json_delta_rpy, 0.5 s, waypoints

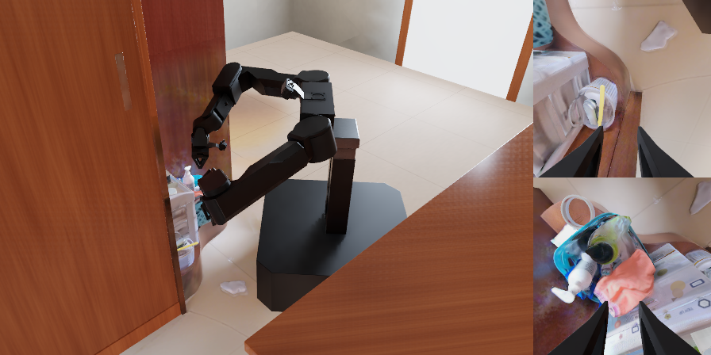R 563 -96 299, 7 1 -100, -19 98 -1, 29. L 474 173 228, 20 -5 -98, -71 68 -18, 33. Base. Camera 171 1503 1344, 6 -82 -56, -100 -7 0

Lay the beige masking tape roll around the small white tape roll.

{"right": {"position": {"x": -33.8, "y": -45.6, "z": -23.6}, "rotation": {"roll": -0.2, "pitch": 2.3, "yaw": -13.0}, "grip": 0.30}, "left": {"position": {"x": -3.7, "y": 1.3, "z": 0.6}, "rotation": {"roll": 0.5, "pitch": 0.5, "yaw": 0.1}, "grip": 0.34}}
